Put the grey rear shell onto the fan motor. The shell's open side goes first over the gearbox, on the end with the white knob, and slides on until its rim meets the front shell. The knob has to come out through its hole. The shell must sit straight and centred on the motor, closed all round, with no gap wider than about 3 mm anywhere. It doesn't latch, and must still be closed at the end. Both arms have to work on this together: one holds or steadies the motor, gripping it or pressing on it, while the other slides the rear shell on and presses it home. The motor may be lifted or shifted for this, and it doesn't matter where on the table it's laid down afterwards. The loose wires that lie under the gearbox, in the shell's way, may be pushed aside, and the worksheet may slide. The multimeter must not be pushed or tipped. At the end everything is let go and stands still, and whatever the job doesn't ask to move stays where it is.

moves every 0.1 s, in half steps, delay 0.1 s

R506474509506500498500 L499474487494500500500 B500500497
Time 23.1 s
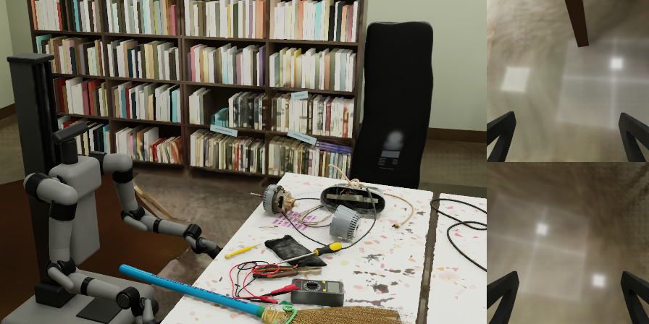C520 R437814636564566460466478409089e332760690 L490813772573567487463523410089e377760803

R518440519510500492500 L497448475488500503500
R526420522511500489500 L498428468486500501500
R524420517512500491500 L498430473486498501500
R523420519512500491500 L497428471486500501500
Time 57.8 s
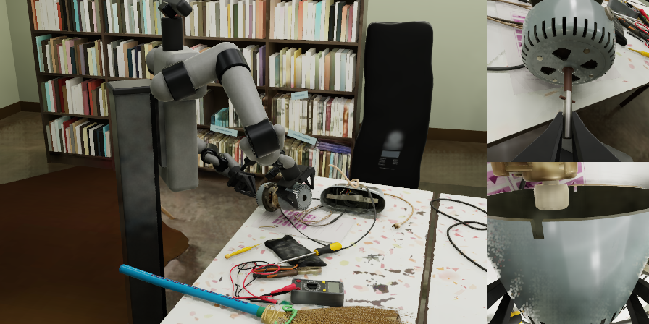C520 R545682665544588517561457566089e506603580 L506696703548533419426466442008e412623741

L501496503
L499496502
L499496504
L499496502
L501496503
L501496503
L499496502
L499498504
R492502505 L499496504
R481506510 L500496504
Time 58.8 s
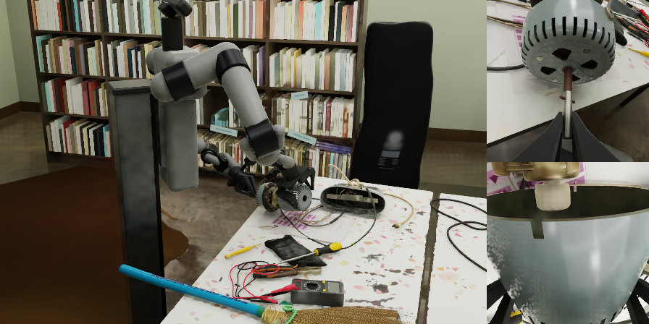C520 R545682665545588516561457566089e506604581 L506696703548533419426466442008e412623741

R471510519 L501496503
R470512523 L501496503
R481506516 L500496504
R485504516 L499496504
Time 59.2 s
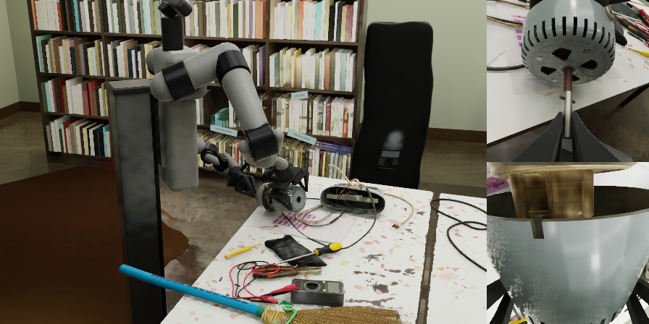C520 R540685668544588516561457566089e505606583 L506696703548533419426466442008e412623741

R488504515 L499496504
R485502518 L501496503
R485500516 L501496503
R489502513 L501496503
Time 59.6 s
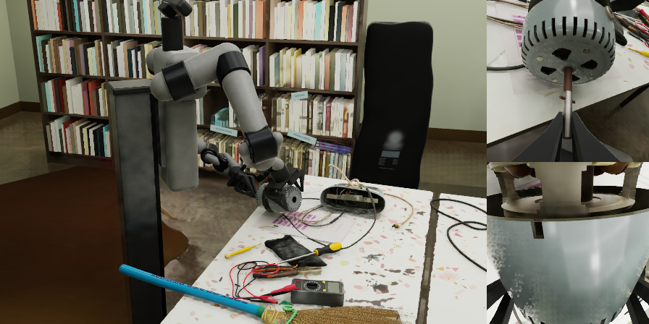C520 R537686671544588516561457566089e505609585 L506696703548533419426466442008e412623741

R491502512 L499496504
R491500512 L499496504
R492500510 L499496502
R493500506 L501496503
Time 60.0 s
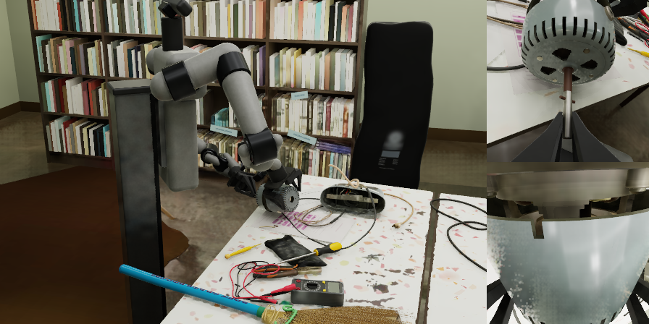C520 R535686673544588516561457566089e505611587 L506696703548533419426466442008e412623741

R496500505 L501496503
R497498503 L500498504
R497498503 L499498504
R497498503 L500498504
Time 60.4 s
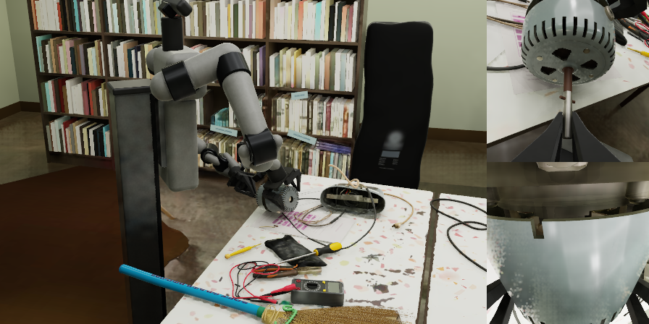C520 R535687673544588516561457566089e505611588 L506696703548533419426466442008e412623741

R497498503
R497498503 L499498504
R497498503
R497498503
R497498503
R497498503
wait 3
R496496499
R494494500
R492494499
R492492499
R491490501
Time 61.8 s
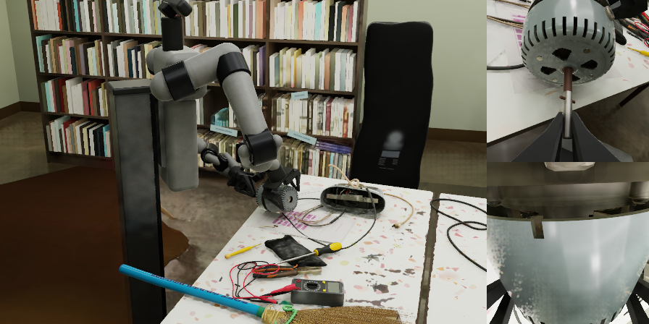C520 R534686673545588516561457566089e505611588 L506696703548533419426466442008e412623741

R491490501
R494488500
R493486502
R495488502
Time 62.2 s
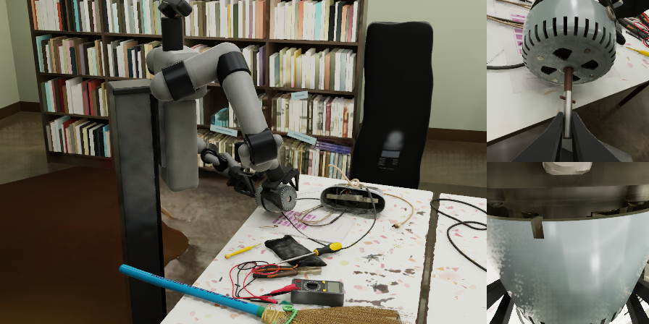C520 R533686673544588515562457566089e505611588 L506696703548533418425466443008e412623741

R495490502 L504498501
R497490503 L504498501
R497490503
R497490503
R497490503 L502498501
R497490503 L502496501
R497490503 L502496501
R499492504 L504496501
